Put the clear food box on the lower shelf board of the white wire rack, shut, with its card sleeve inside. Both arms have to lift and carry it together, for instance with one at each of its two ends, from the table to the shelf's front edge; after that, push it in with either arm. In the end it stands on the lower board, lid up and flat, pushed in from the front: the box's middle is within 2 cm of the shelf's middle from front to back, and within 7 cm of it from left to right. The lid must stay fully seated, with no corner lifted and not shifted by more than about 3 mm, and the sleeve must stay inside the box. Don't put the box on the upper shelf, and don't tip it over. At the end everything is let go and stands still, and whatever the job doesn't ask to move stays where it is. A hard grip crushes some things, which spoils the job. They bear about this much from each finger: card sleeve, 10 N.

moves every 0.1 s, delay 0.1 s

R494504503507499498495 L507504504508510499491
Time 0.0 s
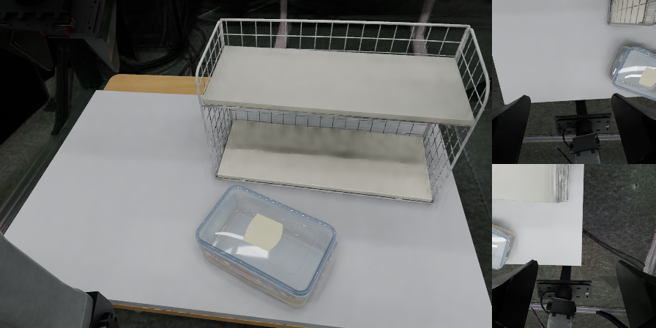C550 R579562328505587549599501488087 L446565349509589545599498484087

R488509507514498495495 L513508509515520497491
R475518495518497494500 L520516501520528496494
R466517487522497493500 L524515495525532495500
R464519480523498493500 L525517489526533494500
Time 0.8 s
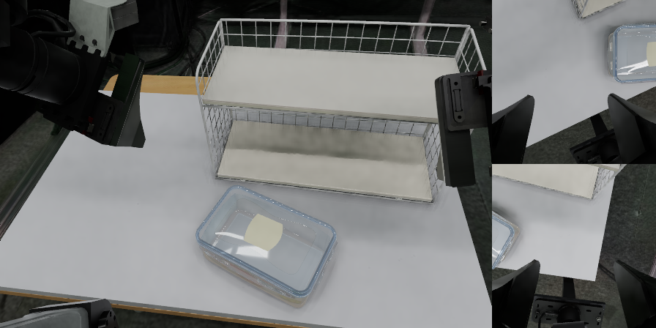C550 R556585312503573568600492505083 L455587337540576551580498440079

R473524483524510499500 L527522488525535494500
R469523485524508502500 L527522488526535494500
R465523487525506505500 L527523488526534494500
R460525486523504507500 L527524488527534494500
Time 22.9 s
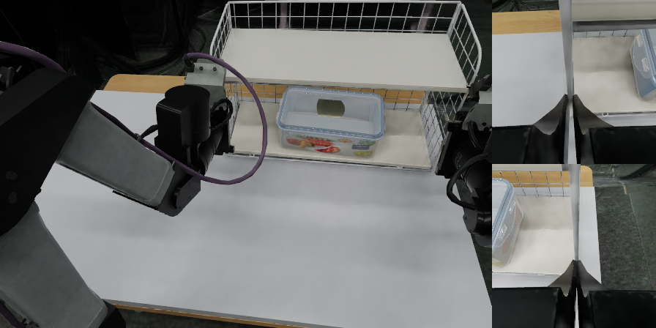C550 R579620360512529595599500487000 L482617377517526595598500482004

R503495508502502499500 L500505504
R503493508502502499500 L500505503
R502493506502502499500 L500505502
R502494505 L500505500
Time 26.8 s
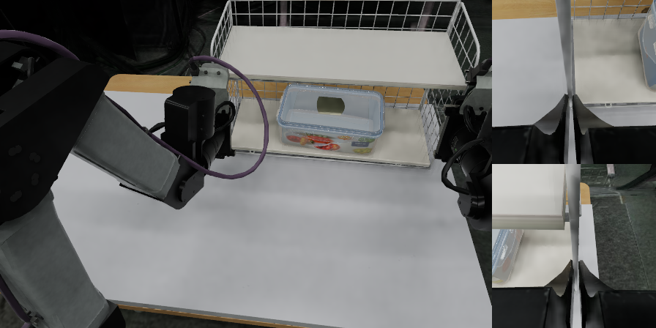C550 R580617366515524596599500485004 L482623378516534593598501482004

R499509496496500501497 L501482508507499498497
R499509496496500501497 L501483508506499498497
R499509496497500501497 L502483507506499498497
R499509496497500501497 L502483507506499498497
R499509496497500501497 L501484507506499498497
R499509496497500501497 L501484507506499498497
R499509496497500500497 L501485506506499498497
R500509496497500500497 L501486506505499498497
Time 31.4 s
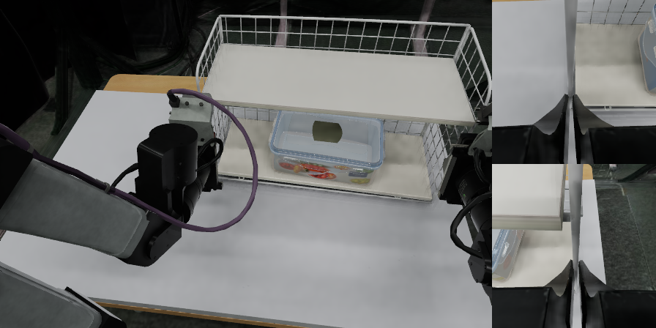C550 R575617346514524596599501486005 L477621360515530594599501484004

R501500499 L502510504
R501500500499501500540 L501506504501501500540
R501500500499501500540 L501503503501501500540
R501493504503501500529 L501513498496502503529
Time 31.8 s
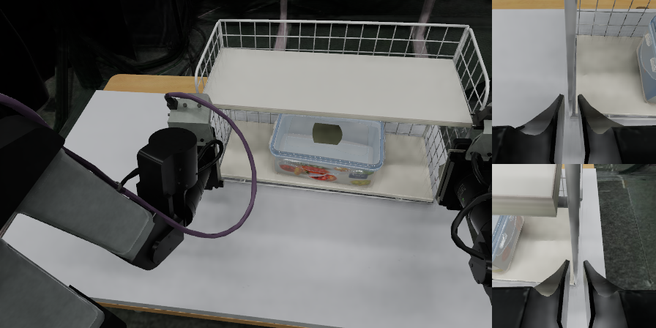C550 R574623342513535593599499487043 L477615364514516598599495487042

R503476514510501500500 L500534491487504508500
R504469518514501500500 L501546488483505510500
R504468518514501500500 L501549487481506511500
R503468518514501500500 L501549487481505511500
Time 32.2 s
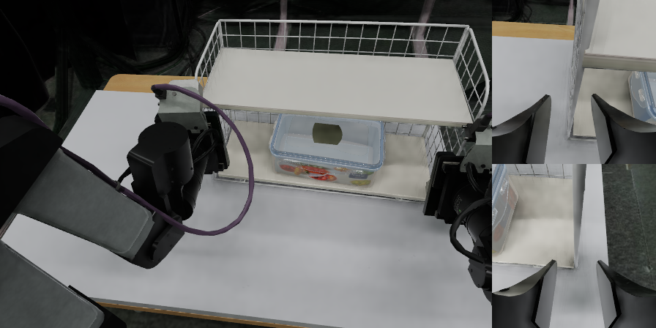C550 R574625341513538592599499487044 L477611365513511599599493488043

R503469518514501500500 L500548487482505511500
R503472516513501500500 L499545487482504510500
R501475506509501500500 L497537483483504509500
R500479497504502500500 L495527480485503509500
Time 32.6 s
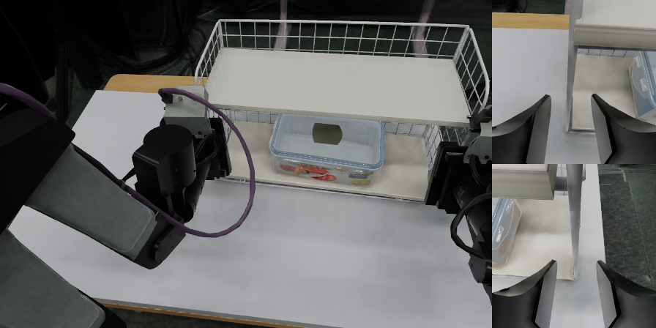C550 R574620344513531594599500486044 L478616364516518597599496485043

R498477488501503501513 L493514476486503508514
R497481481496504501513 L491505473487502507514
R497489477491504502526 L491506471486502507526
R497498475488504502518 L490514471484502508518
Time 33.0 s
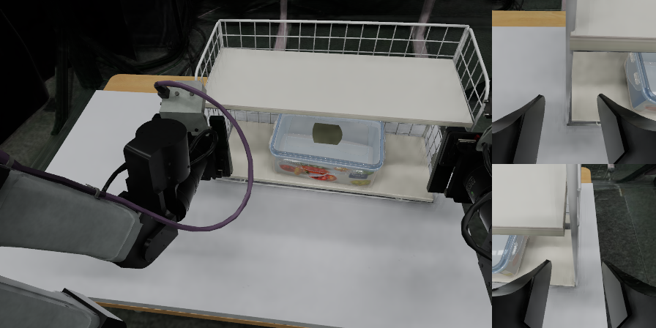C550 R573608342515524596599500485063 L477609360518518597598495483063

R498505475486504502524 L492521473482502509524
R498508477487504502514 L494520476483503508514
R499509481488504502508 L496518480485502507508
R500508484490503501500 L497515484488502506500
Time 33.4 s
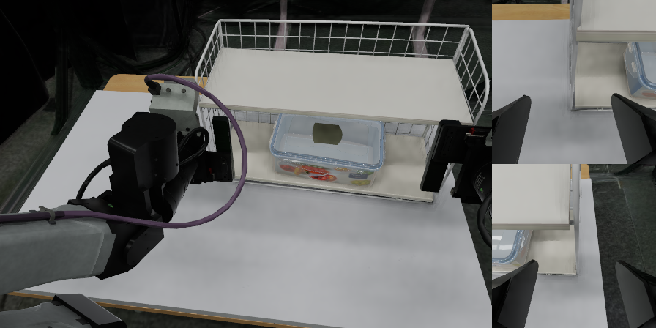C550 R573606338516531594598501483087 L475609355519525595598498481086

R501508488493503501500 L497515487489501505500
R501506491495502500500 L498515489491501505500
R501504494497502500500 L499512491492501504500
R501502495 L499510492493501503500
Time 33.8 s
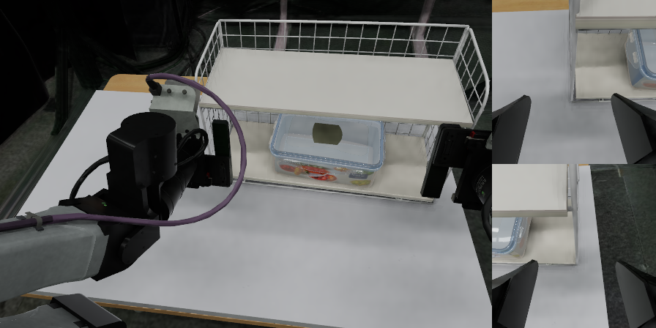C550 R572608336517536592598501482087 L475610354519529594598499481086

R501500496 L499509492494501503500
R501500496 L499508492494500503500
R501500497 L499508493495500503500
R501500498 L499509494495500503500
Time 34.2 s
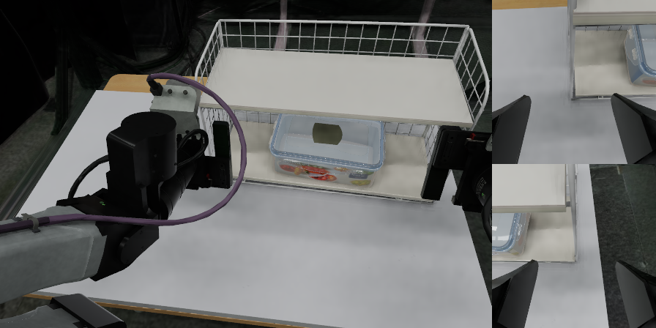C550 R573608335518537591598501481087 L475610353520531593598499479086

L497510496495499502500
L497507497497499501500
L498503499
hold
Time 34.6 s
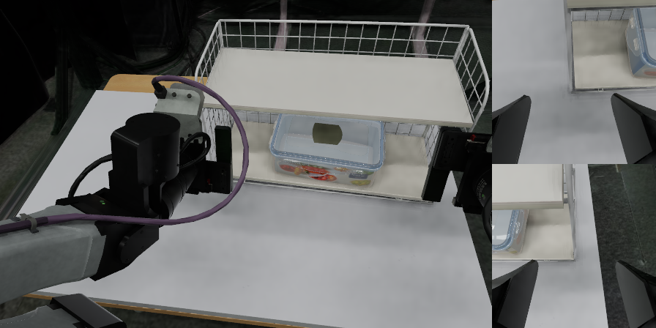C550 R573608334518537591598500480087 L475613352519535592598500479086

hold
hold
hold
hold
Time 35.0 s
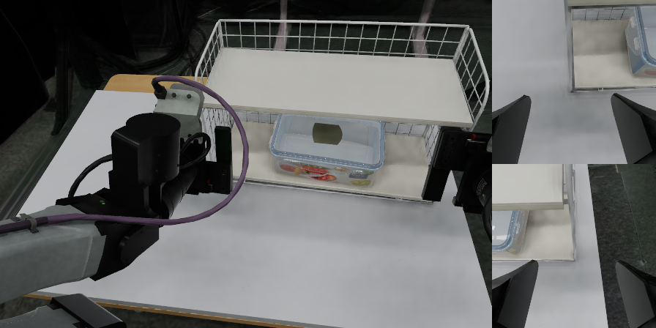C550 R573608334518537591598500480087 L475613352519535592598500479086

hold
hold
hold
hold
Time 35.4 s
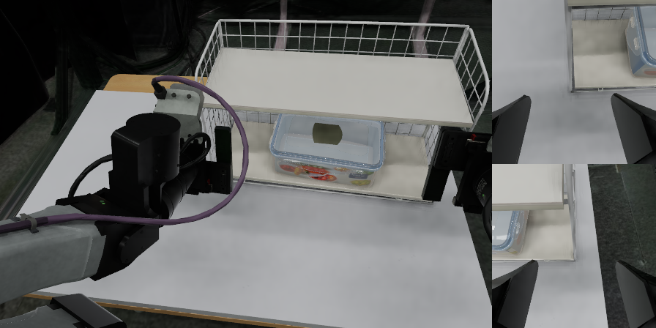C550 R573608334518537591598500480087 L475613352519535592598500479086

hold
hold
hold
hold
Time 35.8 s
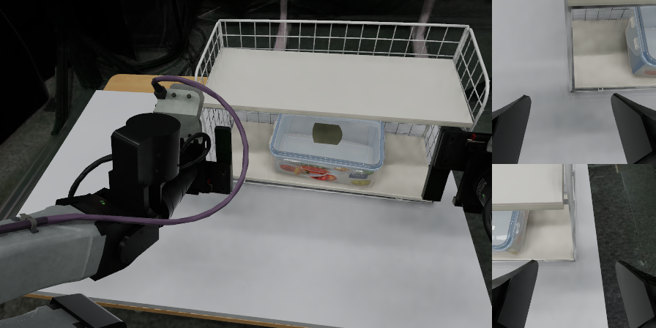C550 R573608334518537591598500480087 L475613352519535592598500479086

done
